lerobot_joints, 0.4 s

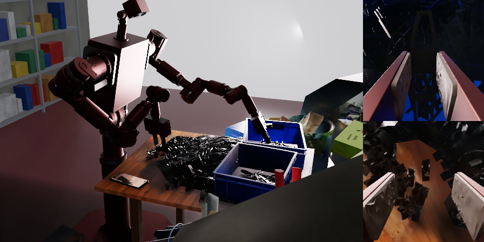R joints 140 -113 -142 -85 21 114 -2, 183 48 67, 6 15 -99, 92 -39 0, 46. L joints 17 97 -42 -37 -20 64 -46, 684 250 78, 51 -1 -86, 12 -99 9, 19. Camera 923 -1679 872, -32 88 -34, 94 34 0
{"right_j1.pos": 139.7, "right_j2.pos": -112.7, "right_j3.pos": -141.6, "right_j4.pos": -84.5, "right_j5.pos": 21.2, "right_j6.pos": 113.9, "right_j7.pos": -2.3, "right_grip.pos": 62, "left_j1.pos": 17.4, "left_j2.pos": 97.2, "left_j3.pos": -42.1, "left_j4.pos": -37.5, "left_j5.pos": -20.2, "left_j6.pos": 64.5, "left_j7.pos": -45.6, "left_grip.pos": 26}

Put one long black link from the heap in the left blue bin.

{"right_j1.pos": 140.6, "right_j2.pos": -112.3, "right_j3.pos": -142.4, "right_j4.pos": -84.3, "right_j5.pos": 22.5, "right_j6.pos": 113.4, "right_j7.pos": -1.5, "right_grip.pos": 60, "left_j1.pos": 17.9, "left_j2.pos": 97.4, "left_j3.pos": -41.9, "left_j4.pos": -36.7, "left_j5.pos": -20.0, "left_j6.pos": 62.8, "left_j7.pos": -45.3, "left_grip.pos": 0}
